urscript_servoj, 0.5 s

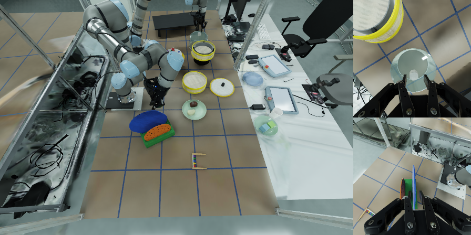R joints 43 -96 100 -86 -117 108, 285 -666 326, -46 -21 -86, -44 90 2, 30. L joints -79 -116 -82 -72 90 -229, 670 368 179, 0 0 -100, -87 50 1, 54. Camera 424 -1125 998, 0 49 -87, 100 -1 -1
servoj([0.7427, -1.6686, 1.7527, -1.4989, -2.0486, 1.8882]) # right
rq_move(168) # right
servoj([-1.3835, -2.0228, -1.4376, -1.2514, 1.5752, -3.9985]) # left
rq_move(98) # left

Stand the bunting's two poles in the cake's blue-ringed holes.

servoj([0.7406, -1.6311, 1.6871, -1.4718, -2.0488, 1.8844]) # right
rq_move(170) # right
servoj([-1.3751, -2.0283, -1.4285, -1.2523, 1.5748, -3.9976]) # left
rq_move(99) # left
